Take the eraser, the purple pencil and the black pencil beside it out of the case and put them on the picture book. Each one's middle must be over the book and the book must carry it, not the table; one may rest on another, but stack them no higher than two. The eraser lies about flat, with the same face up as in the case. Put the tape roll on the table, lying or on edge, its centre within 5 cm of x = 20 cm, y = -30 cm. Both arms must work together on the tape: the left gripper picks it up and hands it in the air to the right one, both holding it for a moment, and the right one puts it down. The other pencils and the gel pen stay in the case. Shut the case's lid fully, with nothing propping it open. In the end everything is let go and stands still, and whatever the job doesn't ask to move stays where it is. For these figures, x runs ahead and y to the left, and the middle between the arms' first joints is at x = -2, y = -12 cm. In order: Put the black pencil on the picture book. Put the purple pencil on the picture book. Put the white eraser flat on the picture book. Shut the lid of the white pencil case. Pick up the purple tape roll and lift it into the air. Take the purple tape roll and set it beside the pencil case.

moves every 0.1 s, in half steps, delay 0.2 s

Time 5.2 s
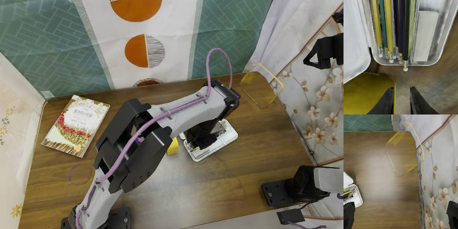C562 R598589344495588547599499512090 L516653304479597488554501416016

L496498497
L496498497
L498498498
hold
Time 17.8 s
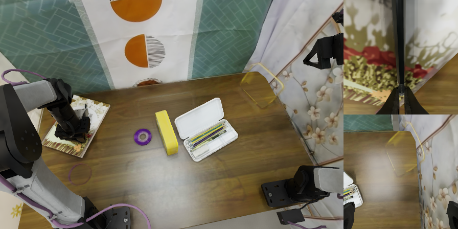C562 R598589344495588547599499512090 L417663312499597477598505518005

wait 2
L500498500502500500514
L500498500502500500506
L500494502502500500512
L500492502500500500505
L503464508500500500505
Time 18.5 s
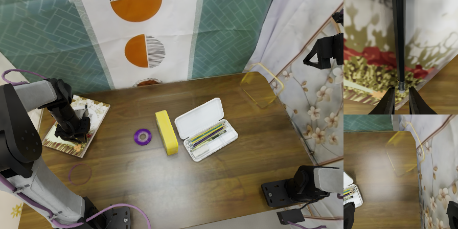C562 R598589344495588547599499512090 L417663312499597477598505518013

L506434515
L537406521504512501500
L570390522504522501500
L605382517504534499500
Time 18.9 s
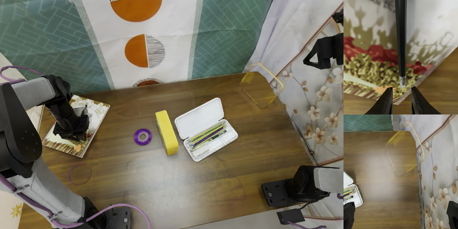C562 R598589344495588547599499512090 L416659314499597477598505517018

L617382516504536499500
L606404509505532497500
L595424499503526496500
L585440496501522496500
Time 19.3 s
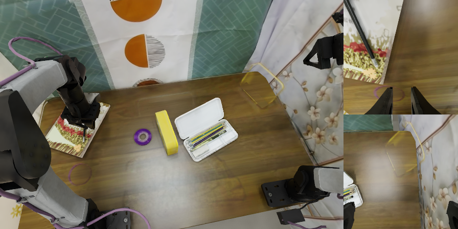C562 R598589344495588547599499512090 L433643319493598482600506495018

L587450498503522496500
L593456501505524495500
L589462500507522495500
L591468498507522493494
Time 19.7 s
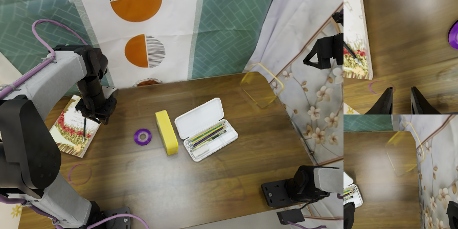C562 R598589344495588547599499512090 L446638320490598482598506479018

L593472501507522493494
L591476500507520493500
L593478499507522493500
L594484495505522493500
